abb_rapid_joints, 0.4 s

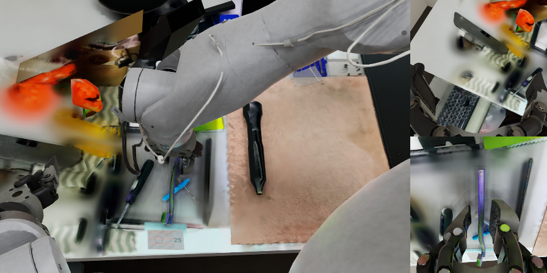R joints 4 -102 -53 -53 134 48 -16, 450 -2 18, 10 -9 -99, -66 -75 0, 25. L joints 89 -85 -94 -126 79 -8 -63, 459 251 222, 81 -11 -57, -14 -99 -1, 121. Camera 74 194 842, 41 -28 -87, -57 -82 0
T_ROB_R: MoveAbsJ [4.2,-101.9,-52.9,-52.5,133.5,48.0,-16.3], vmax, fine, tool0;
T_ROB_R: g_MoveTo 25.1;
T_ROB_L: MoveAbsJ [89.3,-84.9,-94.1,-126.4,78.7,-7.6,-62.9], vmax, fine, tool0;
T_ROB_L: g_MoveTo 120.6;

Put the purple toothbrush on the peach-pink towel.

T_ROB_R: MoveAbsJ [3.5,-102.0,-53.1,-51.9,133.1,47.8,-16.0], vmax, fine, tool0;
T_ROB_R: g_MoveTo 0.0;
